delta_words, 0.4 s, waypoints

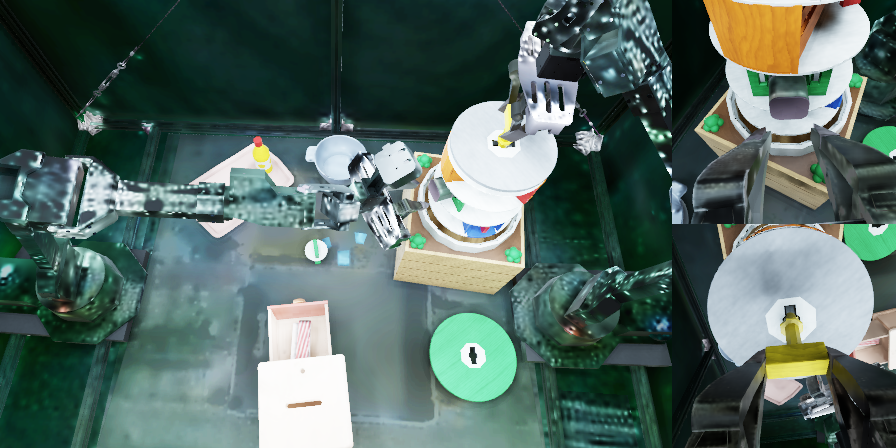R 242 505 378, 1 100 -1, -11 -1 -99, 42. L 133 654 341, 84 44 32, 35 1 -94, 31. Camera 927, 0 91 41, 100 -1 0

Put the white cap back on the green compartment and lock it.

R right 0 tipaway 0 close 42 L left 49 down 55 away 2 tipnear 17 ccw 20 tipleft 10 close 1
